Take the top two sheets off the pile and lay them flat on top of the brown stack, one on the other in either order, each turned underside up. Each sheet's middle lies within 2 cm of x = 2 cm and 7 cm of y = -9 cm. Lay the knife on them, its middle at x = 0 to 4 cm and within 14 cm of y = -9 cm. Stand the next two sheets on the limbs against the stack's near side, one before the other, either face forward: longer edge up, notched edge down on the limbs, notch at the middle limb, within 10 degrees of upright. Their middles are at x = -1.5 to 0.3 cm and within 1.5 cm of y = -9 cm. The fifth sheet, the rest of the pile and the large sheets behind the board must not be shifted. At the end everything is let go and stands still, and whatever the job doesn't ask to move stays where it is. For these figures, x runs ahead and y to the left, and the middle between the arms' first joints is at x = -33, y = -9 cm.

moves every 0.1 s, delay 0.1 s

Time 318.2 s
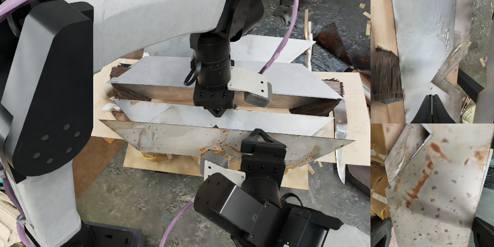C566 R529618290512556582505417556075 L511618308508597477487478403000

R510507489492500500490 L501505510513500500500
R510505491494501500490 L500510509509499500500
R509505494495501500490 L500512508506499500500
R508504495496501499490 L502512508505500499500
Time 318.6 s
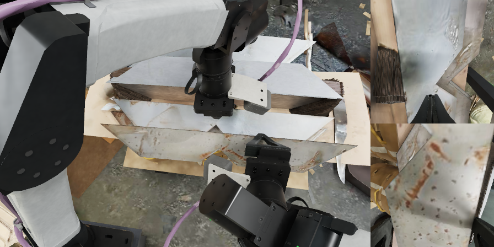C566 R530619288511561579507421561075 L511621308506599486486487402000

R506504496497500499490 L502511506504500499500
R505503496 L501512504
R505503497 L500511502
R505503497 L500511501
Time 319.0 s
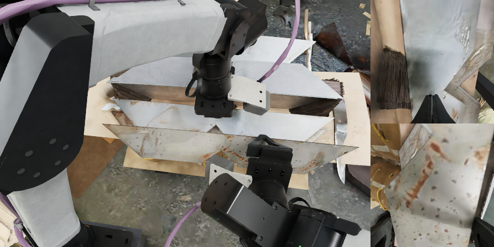C566 R530619288511562578508422562075 L511623310507599489486490401000

R505503497 L499511497
R505503497 L499510495
R505503497 L498511493
R505503497 L498512491
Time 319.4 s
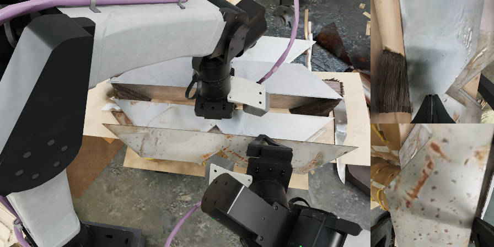C566 R530619288511562578508422562075 L512625310508599490486491401000

R505503497 L498512491
R505503497 L497512491
R505503498 L497511493
R504503498 L497510495
